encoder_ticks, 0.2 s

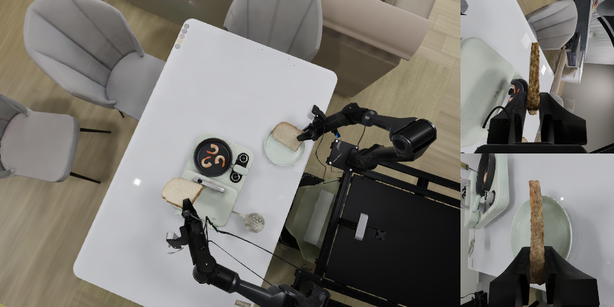R joints -33 89 -24 77 52 -79, 269 -279 69, 55 53 -64, -10 -72 -68, 12. L joints 0 123 -119 -48 52 -26, 569 145 259, 60 -59 -54, 32 -44 84, 14. Camera 465 22 1137, 5 -11 -99, -92 -39 0
1667,3059,1773,2930,2644,1147,12,2049,3447,690,1503,2641,1755,14

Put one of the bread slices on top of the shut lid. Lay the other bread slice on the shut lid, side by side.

1667,3059,1773,2930,2644,1147,9,2092,3471,698,1426,2690,1816,12
